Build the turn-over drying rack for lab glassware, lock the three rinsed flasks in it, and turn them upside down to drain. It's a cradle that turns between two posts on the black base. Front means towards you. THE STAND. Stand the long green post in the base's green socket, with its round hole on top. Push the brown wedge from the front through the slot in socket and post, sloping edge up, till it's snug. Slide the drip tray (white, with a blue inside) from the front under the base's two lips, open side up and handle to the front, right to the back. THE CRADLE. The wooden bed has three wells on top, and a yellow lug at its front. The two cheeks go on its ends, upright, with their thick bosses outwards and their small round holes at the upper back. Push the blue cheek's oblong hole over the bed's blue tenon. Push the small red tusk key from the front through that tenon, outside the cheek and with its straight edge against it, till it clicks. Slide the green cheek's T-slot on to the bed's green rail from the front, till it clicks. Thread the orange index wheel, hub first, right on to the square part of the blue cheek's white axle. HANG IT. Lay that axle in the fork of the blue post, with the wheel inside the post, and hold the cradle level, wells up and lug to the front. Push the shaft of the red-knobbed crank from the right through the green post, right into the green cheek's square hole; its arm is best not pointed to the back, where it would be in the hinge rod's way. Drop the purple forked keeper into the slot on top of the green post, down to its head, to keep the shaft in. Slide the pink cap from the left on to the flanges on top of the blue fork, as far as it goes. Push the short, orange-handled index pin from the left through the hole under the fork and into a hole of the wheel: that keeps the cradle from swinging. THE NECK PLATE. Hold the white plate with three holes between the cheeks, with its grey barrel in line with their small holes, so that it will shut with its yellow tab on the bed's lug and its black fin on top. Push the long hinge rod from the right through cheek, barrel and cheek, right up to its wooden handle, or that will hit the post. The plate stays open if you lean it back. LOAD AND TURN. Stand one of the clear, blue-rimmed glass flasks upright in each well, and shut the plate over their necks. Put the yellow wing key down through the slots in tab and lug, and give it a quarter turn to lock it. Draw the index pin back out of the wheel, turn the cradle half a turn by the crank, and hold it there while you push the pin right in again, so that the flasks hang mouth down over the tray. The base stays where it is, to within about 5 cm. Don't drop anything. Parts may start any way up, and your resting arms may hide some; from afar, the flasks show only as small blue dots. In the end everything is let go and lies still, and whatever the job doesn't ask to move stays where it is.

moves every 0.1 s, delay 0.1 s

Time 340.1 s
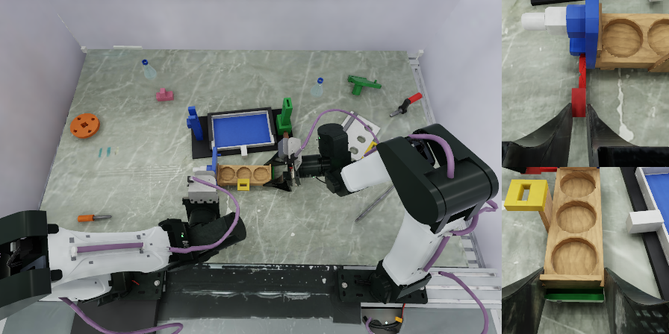C567 R511676320403525501501499600052 L477675304499551586600500501013

L500500501
L500501503500499500490
L500501505
L500500506
L500499505
L500499504
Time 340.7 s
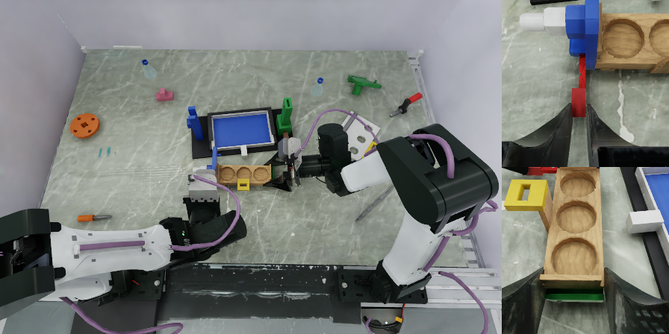C567 R511676320403525501501499600052 L477675305498552585600500502013

L500499503
L500499503
L500499503
L500499503
L500499503
L501499503
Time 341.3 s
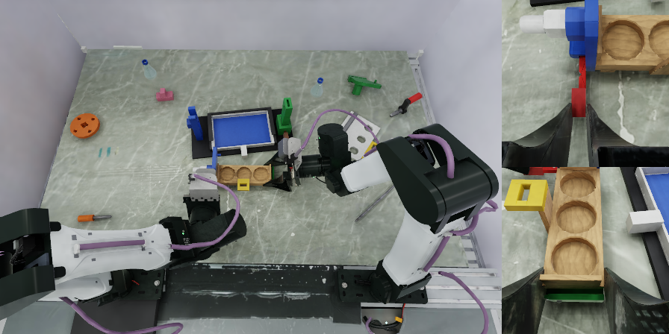C567 R511676320403525501501499600052 L477675305498552585600501502013

hold
hold
hold
hold
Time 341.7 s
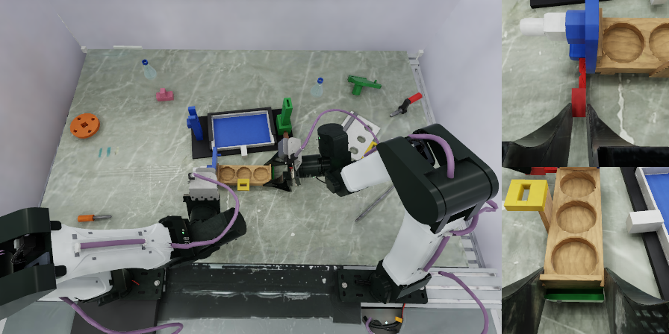C567 R511676320403525501501499600052 L477675305498552585600500502013

L500500503
L500500506
L500500507
L500500507501501499490
L500500507
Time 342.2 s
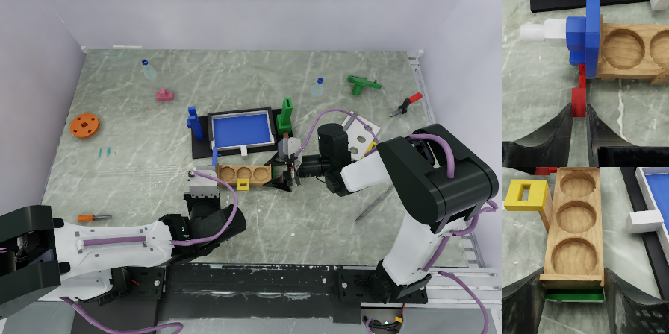C567 R511676320403525501501499600052 L477675307498552586600500503013

L500500506
L500500507
L500500508502502498490
L500500507502501498490
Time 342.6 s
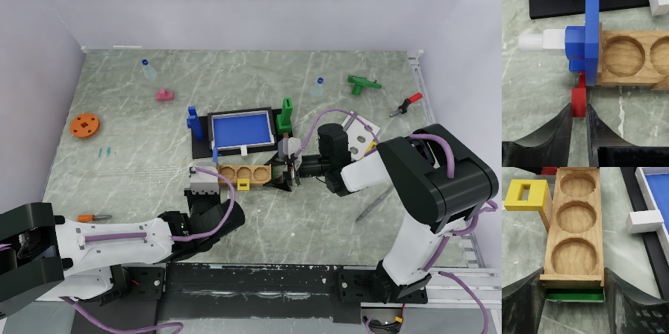C567 R511676320403525501501499600052 L477675309498552586600501502013

L500500508502501498490
L500501508
L500501508501501498490
L500500509502501497490
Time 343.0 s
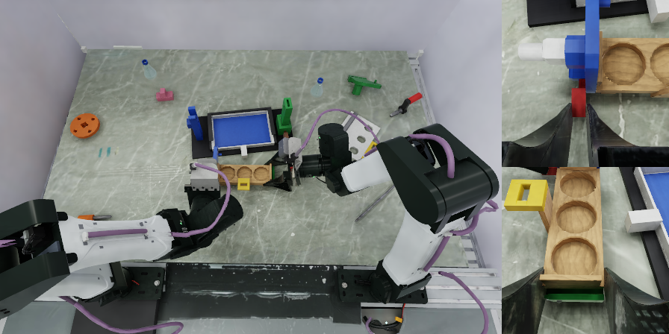C567 R511676320403525501501499600052 L477675312499551586600501501013

L499500508501502498490
L500500507
L500501504
L499500502
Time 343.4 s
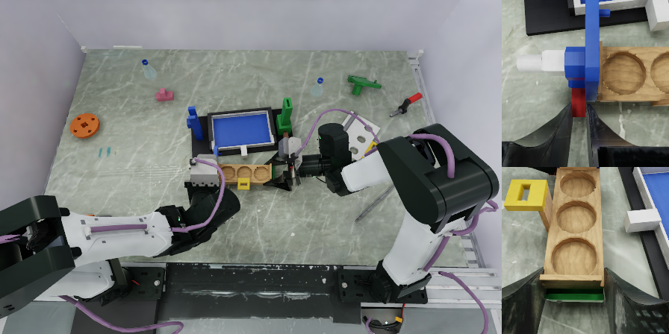C567 R511675320403525502502499600052 L477675314500551586600500499013

R499500498 L499500502
R499500498 L499500501501499497490
R499500498 L499500501501499497490
R499500498 L499500501501499497490
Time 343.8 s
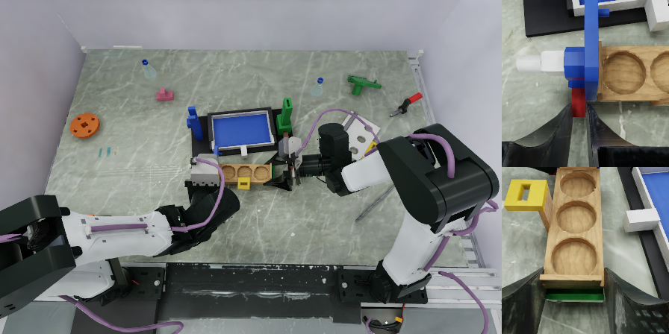C567 R511676320403525502502499600052 L477675314501551586600501499013

R499500498 L499500501501499497490
R499500498 L499500501501499497490
R499500498 L499500501501499497490
R499500498 L499500501501499497490
R500500498 L499500501501499497490
R500500498 L499500501501499497490
R499500498 L499500501501499497490
R499500498 L499500501501499497490
R499500498 L499500501501499497490
R500500498 L499500501501499497490
R500500498 L499500501501499497490
R499500498 L499500501501499497490
R499500498 L499500501501499497490
R500500498 L499501501501499497490
R500500498 L499500501501499497490
R500500498 L499500501501499497490
R500500498 L499500501501499497490
R500500498 L499500501501499497490
L499500501501499497490
R499500498 L500500501501499499490
R499500498 L501499501500500500490
L501499501500500500540
L501499501500500500540
L500499501500500500540
L498499501500499501507
L497499501
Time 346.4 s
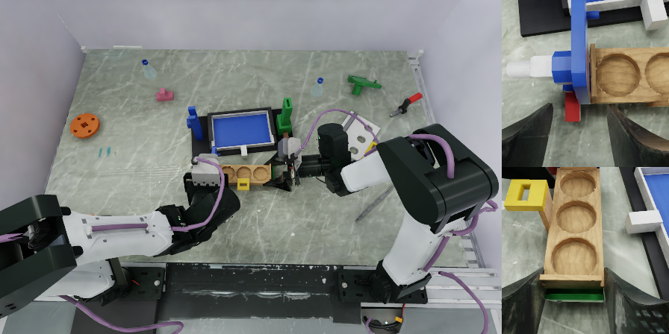C567 R511675320403525501501499600052 L478675314502551586600500498054

L496499501
L496499501
L496498501
L503485497502499499500
L510472493502499497500
L508466487502499497500
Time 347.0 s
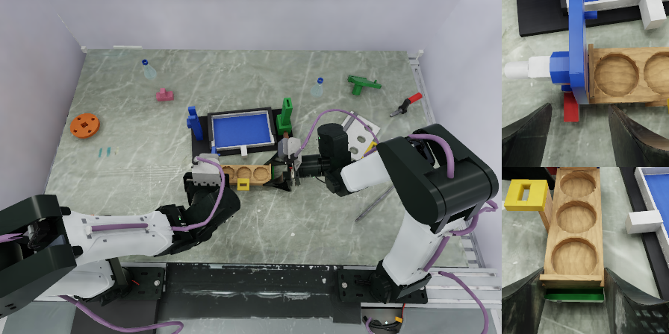C567 R511675320403525501501499600052 L479675314503552586600500497055

L503463482502498497500
R502500502 L488471478501496502500
R502500504 L479478476499495506500
R502500504 L461472485499491508510
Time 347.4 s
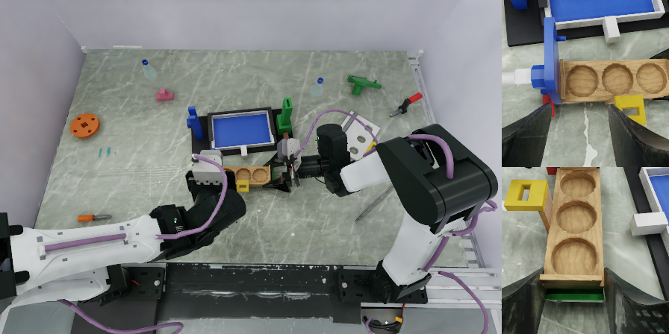C567 R510676319403525500500500600052 L485663311509549587599490495055

R502500503 L447463495499487507510
R502500504 L425473503497484510514
R502500503 L409488508495482513507
R502500503 L406502514495482513512
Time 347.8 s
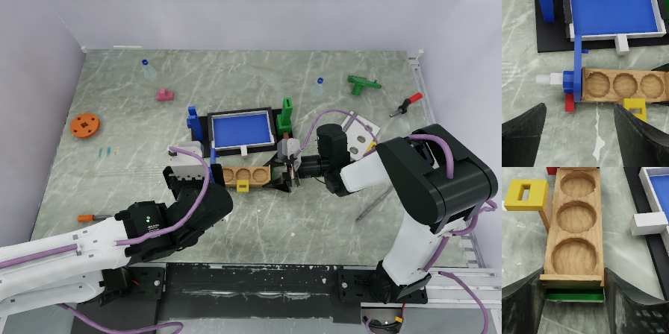C567 R510676319403525500500500600052 L475650311502548588599487504069

R502500504 L412509516495484512507
R502500503 L419513517494487511512
R502500504 L426513520495488508507
R502500504 L431516523494489507511
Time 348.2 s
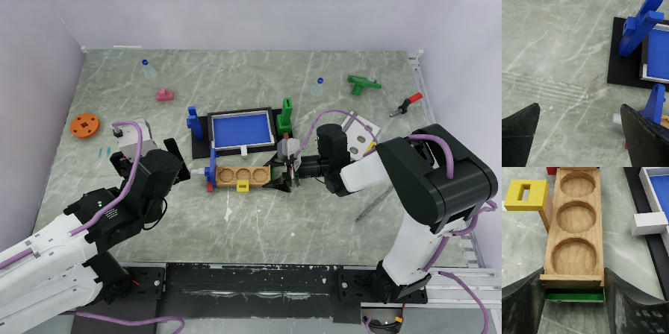C567 R510676319403525500500500600052 L448648320479548585596492528082

R502500503 L434520524494490506506
R502500504 L438514532497491505505
R502500503 L440507538500492503500
R502500503 L441505540501492502500
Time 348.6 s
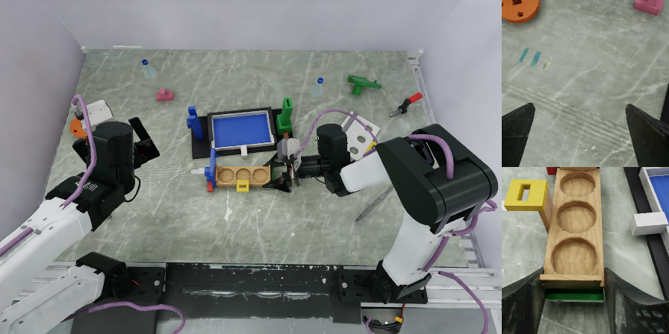C567 R510676319403525500500500600052 L425651330462550578589497546090

R502500503 L441502542503491501500
R502500504 L442502544504491501500
R502500504 L441505542504491501500
R502500503 L445508538503491502500
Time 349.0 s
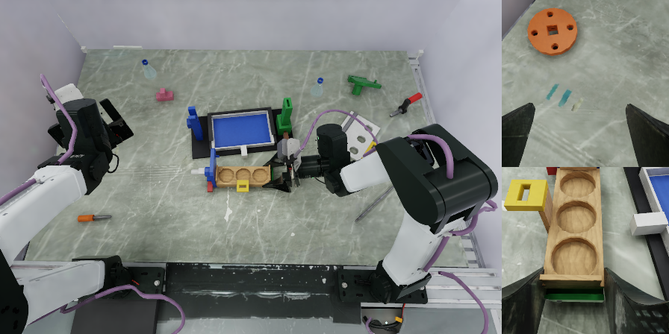C567 R510676319403525500500500600052 L404655343451551571581498558090

R502500503 L448508536503491502500
R502500504 L457509532503493502500
R502500504 L462509527503494501500
R502500503 L472515517501496501500
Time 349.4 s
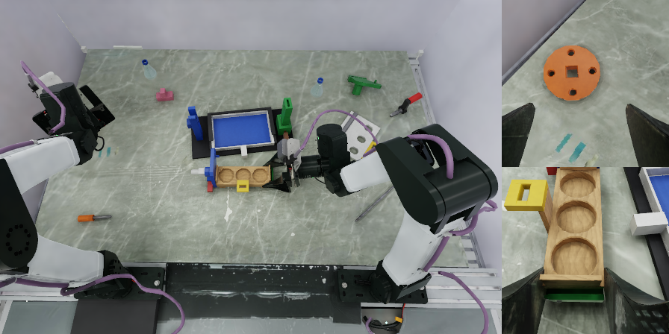C567 R510676319403525500500500600052 L388660354443549566575498566090

R502500503 L480520509499497501500
R502500504 L488522503497499501500
R502500503 L492521500497499501500
R502500503 L494511500
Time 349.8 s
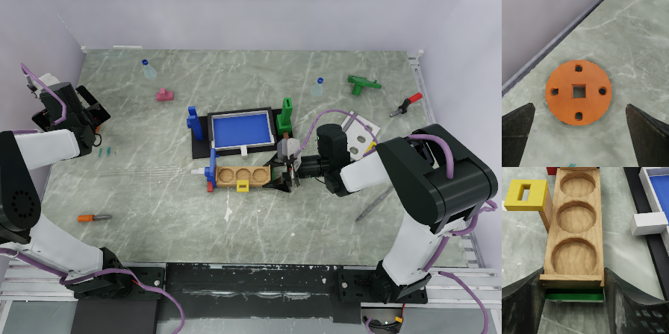C567 R510676319403525500500500600052 L382667358441550563572499569090

R502500504 L495503500
R502500503 L497499499
R502500504 L497499499
R502500503 L498500498
